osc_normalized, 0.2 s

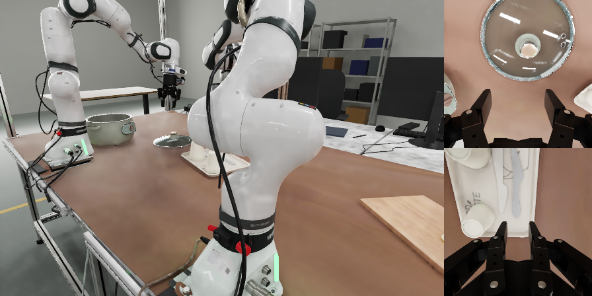R 477 -35 195, -1 0 -100, 97 -23 -1, 32. L 466 419 208, -20 -8 -98, 36 -93 0, 66. Camera -379 -819 469, 68 66 -33, 70 -72 0

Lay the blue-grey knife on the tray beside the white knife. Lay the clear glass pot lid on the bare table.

[0.003, 0.001, 0.001, 0.000, 0.000, 0.000, 0.27, 0.002, -0.003, -0.001, 0.000, 0.000, 0.000, -0.50]
